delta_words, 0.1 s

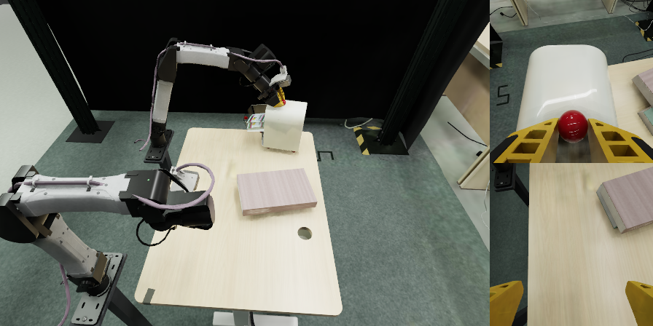R -156 600 416, 5 76 65, 98 7 -16, 93. L 143 610 930, 71 67 -20, -27 0 -96, 24. Camera 836, 0 72 70, 100 0 0

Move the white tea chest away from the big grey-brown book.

R right 0 open 1 L left 5 down 7 near 3 tipleft 1 close 24
